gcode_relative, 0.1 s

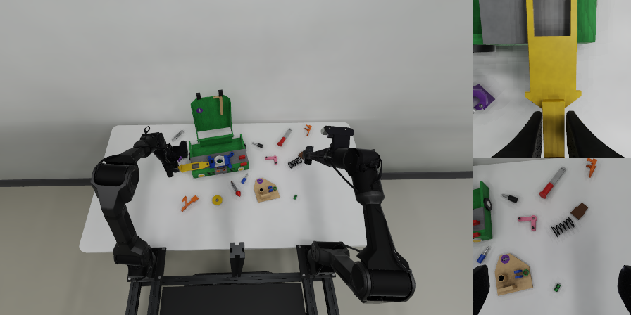R 276 -292 307, 56 9 -82, -1 -99 -12, 98. L 363 234 63, 2 -16 -99, -99 -17 1, 16. Camera -126 -9 991, 50 -1 -87, -2 -100 1

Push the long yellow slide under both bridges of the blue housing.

T1 G91 G1 X0.0 Y0.0 Z0.0 A0.0 B0.0 C0.0 S99.8
T2 G91 G1 X1.1 Y-3.4 Z0.0 A0.0 B-0.2 C-0.1 S0.0
